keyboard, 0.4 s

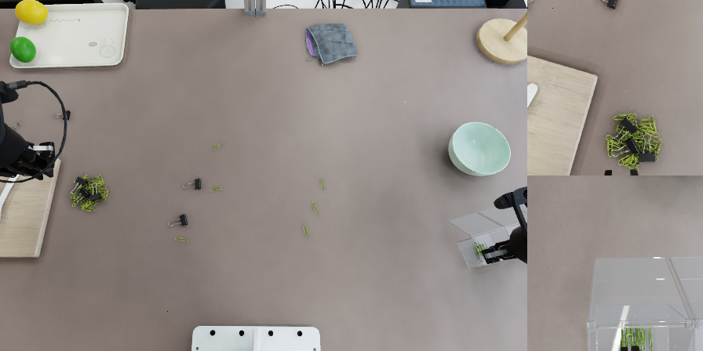R 492 742 90, 0 100 0, 97 0 26, 7. L -440 642 237, 0 100 0, 97 0 26, 18. Camera 785, 1 94 34, 100 -1 0

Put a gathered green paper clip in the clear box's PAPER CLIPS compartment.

R> a1 r20 z11 L> x1
